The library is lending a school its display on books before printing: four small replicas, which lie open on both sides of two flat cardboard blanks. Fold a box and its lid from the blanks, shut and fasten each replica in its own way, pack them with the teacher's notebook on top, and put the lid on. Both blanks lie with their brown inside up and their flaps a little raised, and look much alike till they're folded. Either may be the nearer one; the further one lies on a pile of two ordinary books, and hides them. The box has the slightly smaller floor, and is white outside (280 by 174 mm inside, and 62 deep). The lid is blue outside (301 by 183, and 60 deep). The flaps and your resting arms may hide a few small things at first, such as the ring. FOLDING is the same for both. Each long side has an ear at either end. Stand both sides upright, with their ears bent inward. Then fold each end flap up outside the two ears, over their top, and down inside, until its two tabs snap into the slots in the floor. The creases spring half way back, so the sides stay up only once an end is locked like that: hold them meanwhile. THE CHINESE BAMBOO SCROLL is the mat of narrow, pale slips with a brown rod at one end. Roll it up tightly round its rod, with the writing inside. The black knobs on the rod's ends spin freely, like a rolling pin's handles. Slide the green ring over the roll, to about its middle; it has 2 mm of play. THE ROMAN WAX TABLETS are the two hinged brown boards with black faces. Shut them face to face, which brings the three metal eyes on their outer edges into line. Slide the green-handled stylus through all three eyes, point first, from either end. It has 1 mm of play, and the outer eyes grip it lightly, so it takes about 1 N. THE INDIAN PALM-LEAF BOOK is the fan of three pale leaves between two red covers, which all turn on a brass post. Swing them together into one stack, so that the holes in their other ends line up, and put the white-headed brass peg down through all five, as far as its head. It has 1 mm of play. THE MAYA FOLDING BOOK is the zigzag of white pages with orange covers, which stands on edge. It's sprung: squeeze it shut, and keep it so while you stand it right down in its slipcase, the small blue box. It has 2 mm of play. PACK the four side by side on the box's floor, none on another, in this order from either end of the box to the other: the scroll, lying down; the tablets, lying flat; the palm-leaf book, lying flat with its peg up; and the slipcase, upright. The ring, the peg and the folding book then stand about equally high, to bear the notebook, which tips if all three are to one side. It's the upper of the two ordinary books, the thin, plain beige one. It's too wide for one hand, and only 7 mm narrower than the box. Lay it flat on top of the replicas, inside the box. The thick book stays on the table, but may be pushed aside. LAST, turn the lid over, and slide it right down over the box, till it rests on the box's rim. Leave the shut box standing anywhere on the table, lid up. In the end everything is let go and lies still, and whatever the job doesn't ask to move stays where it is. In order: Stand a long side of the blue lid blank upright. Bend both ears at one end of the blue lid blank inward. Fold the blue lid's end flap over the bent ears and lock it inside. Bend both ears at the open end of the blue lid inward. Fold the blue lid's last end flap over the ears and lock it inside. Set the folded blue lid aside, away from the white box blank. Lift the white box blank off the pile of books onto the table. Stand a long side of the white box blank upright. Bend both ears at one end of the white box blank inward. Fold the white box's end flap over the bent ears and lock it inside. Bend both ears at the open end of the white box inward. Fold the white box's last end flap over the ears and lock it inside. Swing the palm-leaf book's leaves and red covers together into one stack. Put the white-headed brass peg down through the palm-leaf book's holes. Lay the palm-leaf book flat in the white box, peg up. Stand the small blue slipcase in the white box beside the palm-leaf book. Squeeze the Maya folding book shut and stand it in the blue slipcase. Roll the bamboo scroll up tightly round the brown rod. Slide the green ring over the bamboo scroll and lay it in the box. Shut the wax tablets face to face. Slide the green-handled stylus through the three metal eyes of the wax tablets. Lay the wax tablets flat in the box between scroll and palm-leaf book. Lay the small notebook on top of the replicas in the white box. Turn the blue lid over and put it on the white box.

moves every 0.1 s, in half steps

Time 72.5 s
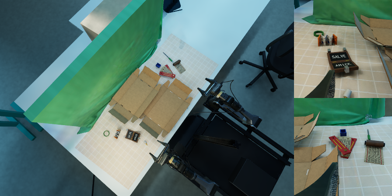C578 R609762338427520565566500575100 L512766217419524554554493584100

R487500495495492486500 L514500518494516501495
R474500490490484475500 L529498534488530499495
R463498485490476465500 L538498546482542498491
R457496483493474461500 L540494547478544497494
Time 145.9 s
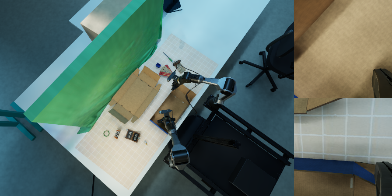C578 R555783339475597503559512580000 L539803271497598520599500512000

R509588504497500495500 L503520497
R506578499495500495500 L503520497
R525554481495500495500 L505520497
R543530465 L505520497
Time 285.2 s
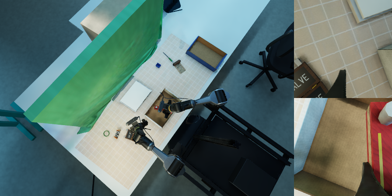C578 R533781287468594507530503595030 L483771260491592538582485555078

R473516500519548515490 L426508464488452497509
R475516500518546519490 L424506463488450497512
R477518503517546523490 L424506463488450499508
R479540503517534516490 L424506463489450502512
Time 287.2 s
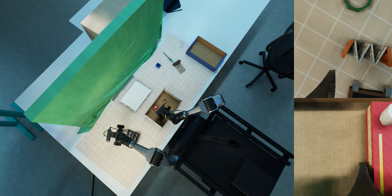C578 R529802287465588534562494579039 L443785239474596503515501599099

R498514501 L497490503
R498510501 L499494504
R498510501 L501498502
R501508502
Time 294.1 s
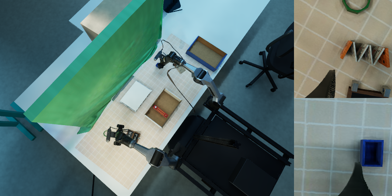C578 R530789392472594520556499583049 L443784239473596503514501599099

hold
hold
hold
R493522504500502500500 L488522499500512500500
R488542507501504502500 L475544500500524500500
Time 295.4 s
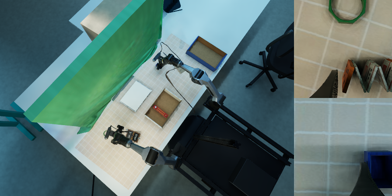C578 R527799395470593521559500581033 L438796240474596509535501594090

R494510501502500500465 L494508499502498499493
R494510501502500500472 L496508499
R498510500502500499472 L496506499
R498510500502500499472 L498504501
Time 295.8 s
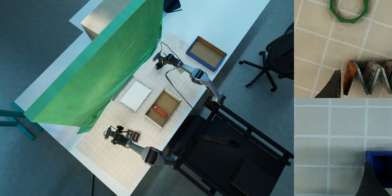C578 R526799395469592523559500580030 L438797240474596509534500594087

R500508500 L498500501502500500485
R502508499 L498500501502500500485
R503508497 L498500500500500500492
R503508497
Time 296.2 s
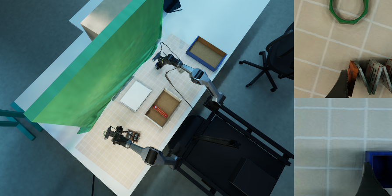C578 R526799396469592524559499581030 L437797240474596510534500594073

R502508499
R502508499
R502506499 L500500498500500500485
R502506499 L500500498500500500485
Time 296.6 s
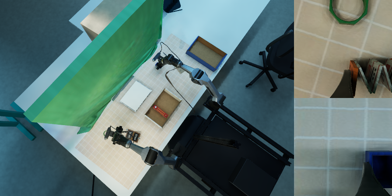C578 R526799396469592524559499581030 L437797240474596510534500594063

R502506499 L500500498500500500492
R502506499
R502506499
R502506499
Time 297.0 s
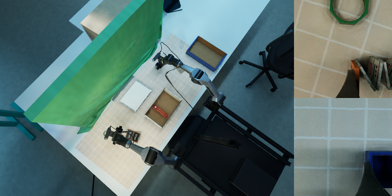C578 R526799396469592524559499581030 L437797240474596510534500594058

R502476499500506502490 L502500500500500500486
R502446499502512507490 L502500500500500500486
R500418498504518511490 L502500500500500500492
R498416501505514512490
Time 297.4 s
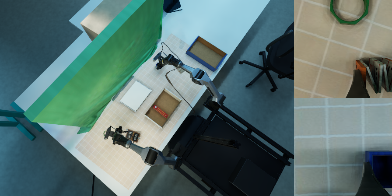C578 R527797395471592525564500577030 L437797240474596510534500594045

R494396492507514514490 L502500500500500500485
R494384482507514514490 L502500500500500500485
R494380472507516514490 L502500500500500500492
R496400450504514511490 L502500500500500500485
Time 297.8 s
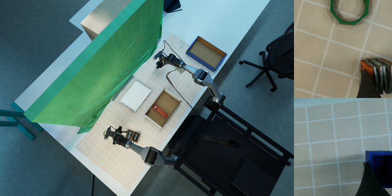C578 R526786391469591529570501572030 L437797240474596510534500594028

R496426429501510506490 L502500500500500500485
R498448415498508501490 L502500500500500500492
R496456437
R496458439500504502490 L500498500500500500480
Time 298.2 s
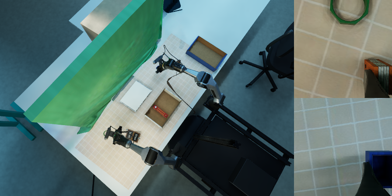C578 R526783378472592527572501569030 L437797240474596510534500594020

R497458434500504502490 L500498500500500500480
R502458424498506501490 L500500500500500500481
R500458440
R497458436500504502490
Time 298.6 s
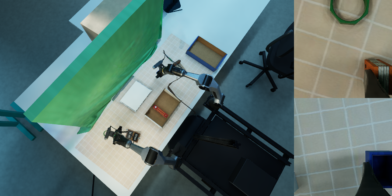C578 R526782367475593526573501568030 L437797240474596510534500594020

R498458430
R500460422501504502490
R498460440
R496462437501504504490 L500478500501502502490
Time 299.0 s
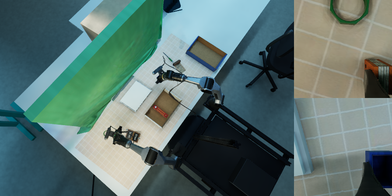C578 R527782355477594525574500568030 L437797240474596510534500594020

R498462432 L500454500502502507490
R502462424501504502490 L500436500504502509490
R498462440 L502448500502502507490
R498462438 L504450499502504507490
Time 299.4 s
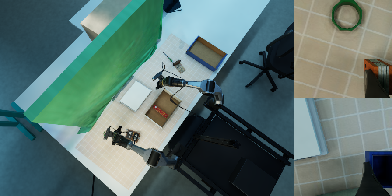C578 R527782343479594525574499567030 L437789240469594512535500594020

R500462432502502507490 L506448499502504507490
R500464424502502507490 L508438500502504507490
R498464440502502507490 L508450502503502505490
R496464437502500507490 L522456503501504502490
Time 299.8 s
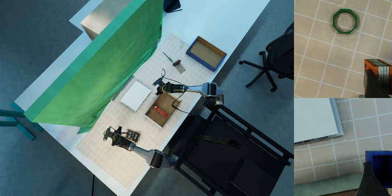C578 R527781331479594526574498567030 L438780240466593513536500593020

R498464432502500507490 L532456506501506502490
R500464424502502507490 L542452506501508502490
R500464438502502509490 L535464508502508500490
R498464438502500509490 L544478513499510498490
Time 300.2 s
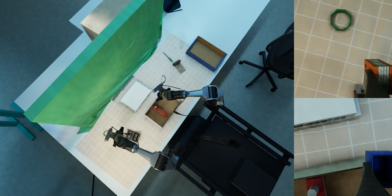C578 R527781321478594527573498568030 L442774240464592515539500592020

R498464432502500511490 L556488514497510495490
R498464423502500511490 L567490514498512493490
R498464440502500509490 L551492510497510495490
R498464438502500511490 L551492510497512495490
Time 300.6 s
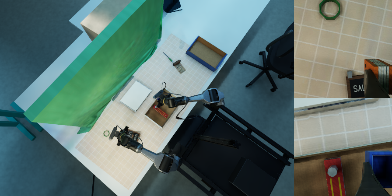C578 R527781308475593527572499569030 L451772241467593516544500590020

R497466434502502511490 L557494512498512493490
R498466423501502513490 L567496512496514493490
R498466440502502511490 L553496511498512493490
R496468437500498510490 L553496511498512493490
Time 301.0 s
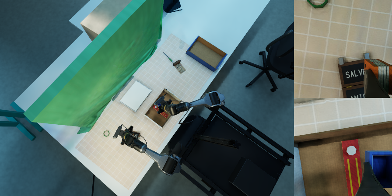C578 R528780296473592528571500570030 L459771242470594516549500587020

R494468433500494510490 L557496510498514493490
R492468422499490512490 L569496512498514493490
R491470436500492510490 L553496511497512495490
R491474434498490508490 L555496511497512495490
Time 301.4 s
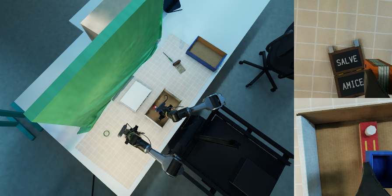C578 R528780286469591526568502574030 L467770244473595517554500584020

R491478428498488508490 L559496510497514495490
R492482420498484508490 L568496510498518493490
R492480438499488506490 L551496508497514495490
R492504457502492500490 L530498505499508496490
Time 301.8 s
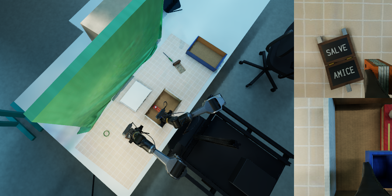C578 R529782273467591523561502579030 L476769245477596517560500580020

R492530473503496497490 L516500504
R493552480506498491490 L508500502
R491532487503498495490 L507500504
R490518489 L505500503
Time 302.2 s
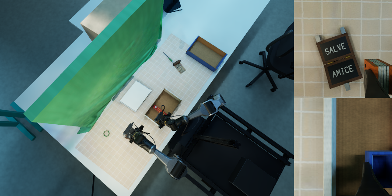C578 R529793271473593526559495580030 L477769245477596518561500579020

R489510495499500506490 L505500503
R487516495498502508490 L505500503
R488528497498502508490 L503500503
R488520497499500506490
